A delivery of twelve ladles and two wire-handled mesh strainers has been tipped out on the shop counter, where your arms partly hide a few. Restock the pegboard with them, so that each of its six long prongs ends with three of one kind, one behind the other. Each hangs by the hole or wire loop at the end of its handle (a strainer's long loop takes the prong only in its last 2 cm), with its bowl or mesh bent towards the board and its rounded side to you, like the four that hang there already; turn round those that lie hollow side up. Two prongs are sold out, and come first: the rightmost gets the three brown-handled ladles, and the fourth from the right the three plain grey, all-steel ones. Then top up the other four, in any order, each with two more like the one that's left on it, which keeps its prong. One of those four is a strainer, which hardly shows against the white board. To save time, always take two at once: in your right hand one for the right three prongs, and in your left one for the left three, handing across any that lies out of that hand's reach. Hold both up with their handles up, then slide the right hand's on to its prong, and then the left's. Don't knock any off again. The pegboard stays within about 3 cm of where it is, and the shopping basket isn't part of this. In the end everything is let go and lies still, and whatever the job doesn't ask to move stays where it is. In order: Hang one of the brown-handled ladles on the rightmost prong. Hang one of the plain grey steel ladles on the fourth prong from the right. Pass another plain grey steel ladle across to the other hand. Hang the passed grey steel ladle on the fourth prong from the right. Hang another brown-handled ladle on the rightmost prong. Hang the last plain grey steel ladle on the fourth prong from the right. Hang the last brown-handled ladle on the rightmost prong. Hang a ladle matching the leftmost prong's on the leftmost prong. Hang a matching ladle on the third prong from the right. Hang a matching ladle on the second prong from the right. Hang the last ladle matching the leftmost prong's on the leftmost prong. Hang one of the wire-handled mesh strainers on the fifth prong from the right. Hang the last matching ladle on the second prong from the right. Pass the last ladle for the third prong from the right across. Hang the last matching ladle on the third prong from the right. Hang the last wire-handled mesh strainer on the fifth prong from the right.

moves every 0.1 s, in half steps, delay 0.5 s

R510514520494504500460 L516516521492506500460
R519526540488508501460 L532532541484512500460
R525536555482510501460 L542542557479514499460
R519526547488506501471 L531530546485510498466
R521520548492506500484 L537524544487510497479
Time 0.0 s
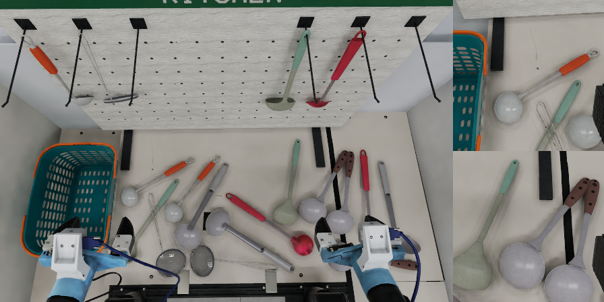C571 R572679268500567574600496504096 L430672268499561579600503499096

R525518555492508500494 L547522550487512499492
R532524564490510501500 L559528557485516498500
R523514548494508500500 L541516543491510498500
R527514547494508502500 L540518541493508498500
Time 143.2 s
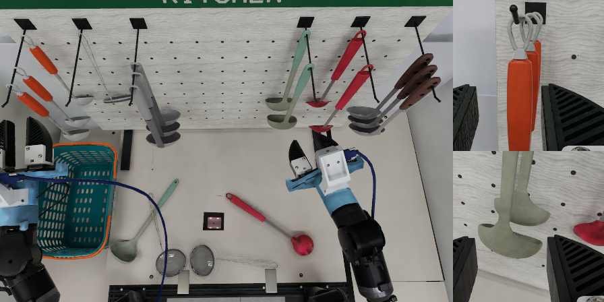C571 R547662312477539589594487531040 L403630310489488599599498511034

R467556494480488489500 L519590493466504490500
R472548495483490490500 L519580493469504492500
R471552493482490488500 L519582493466504490500
R467554492480488489500 L520588490464504489500
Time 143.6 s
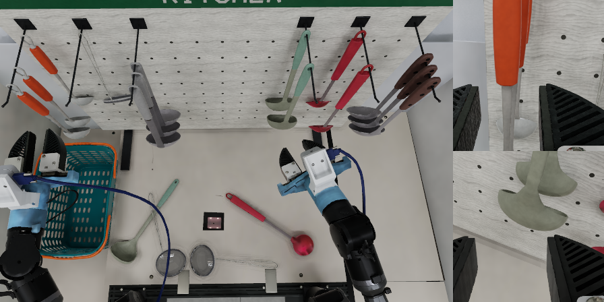C571 R543671311475549583591484537040 L405644309492506600599494508032

R471548493483490490500 L518578491468502490500
R471550493482490488500 L518584489466502490500
R468550490482488488500 L520590488464500489500
R471542493485490490500 L516580491468500490500
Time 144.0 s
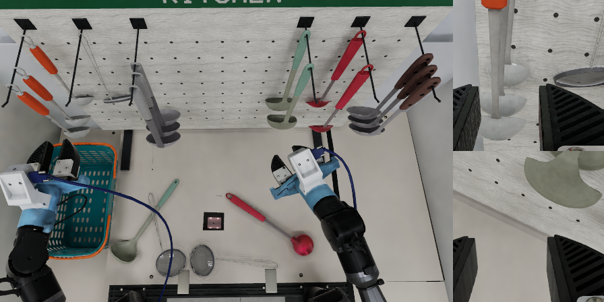C571 R538680309473560575588483545040 L408657308495524597599491508032

R471546491485490490500 L516586490464500491500
R468550490482488488500 L518592489462500490500
R473542493485490490500 L516582490466498490500
R473546491484490488500 L519586485464498491500
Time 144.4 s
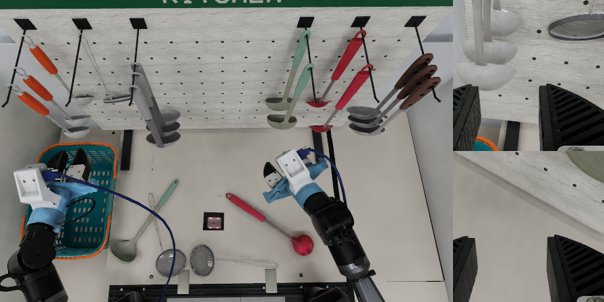C571 R534687307472568568585483551040 L411667306497538592599488508032

R468550490482488488500 L521588484462498491500
R473542491485490490500 L519576485467498492500
R472548489484490488500 L520582482463496493500
R469552486482490488500 L523586479461496492500
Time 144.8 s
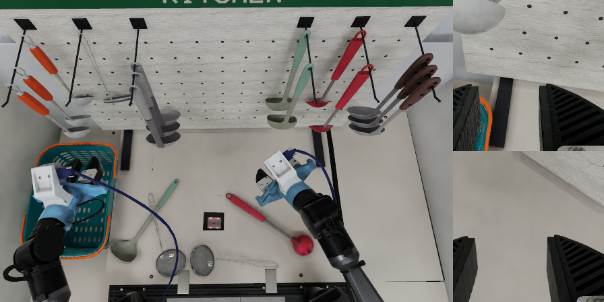C571 R530695305473576559580484557040 L415679304500554584598484510032

R472544489485490490500 L518576483465496495500
R474546486483490490500 L520578480464494495500
R471550485482488488500 L525582479462494496500
R474544486485490490500 L521572480466494497500
